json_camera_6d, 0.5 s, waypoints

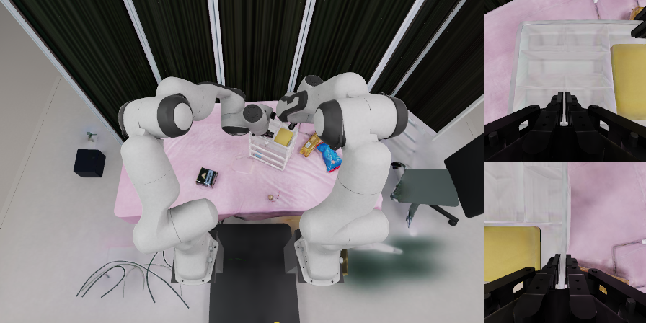R 245 -172 1302, -8 41 91, 48 -79 40, 7. L 99 -134 1280, 19 12 97, 88 41 -22, 3. Camera 1323, -2 -45 -89
{"right": {"position": [0.245, -0.172, 1.302], "rotation": [-0.876, -0.464, 0.133, 0.476, -0.785, 0.395], "gripper": 0.007}, "left": {"position": [0.099, -0.134, 1.280], "rotation": [0.431, -0.902, 0.032, 0.883, 0.414, -0.221], "gripper": 0.003}}

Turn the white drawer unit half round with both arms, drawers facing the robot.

{"right": {"position": [0.193, -0.135, 1.283], "rotation": [-0.463, -0.795, 0.392, 0.886, -0.419, 0.197], "gripper": 0.000}, "left": {"position": [0.047, -0.178, 1.300], "rotation": [0.816, -0.558, -0.151, 0.463, 0.787, -0.407], "gripper": 0.000}}
